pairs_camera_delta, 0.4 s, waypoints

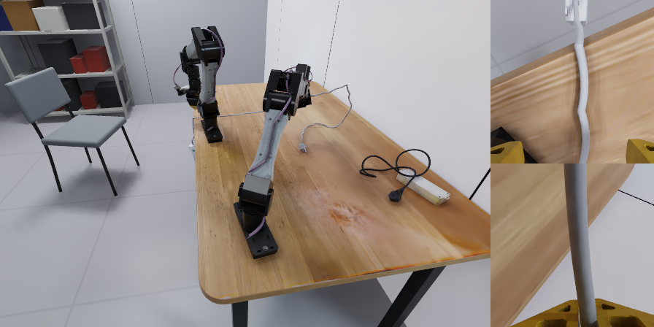R 269 -298 1175, 34 -8 94, -18 -98 -2, 5. L -244 -297 1311, 1 83 55, 22 -54 81, 51. Camera 585, 1 -82 -57

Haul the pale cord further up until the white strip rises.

R: position x=+0 y=+1 z=+0 rotation rx=-0.1 ry=+0.8 rz=+0.2 grip=-5 | L: position x=-6 y=+45 z=+34 rotation rx=+0.9 ry=+0.4 rz=+0.6 grip=-1
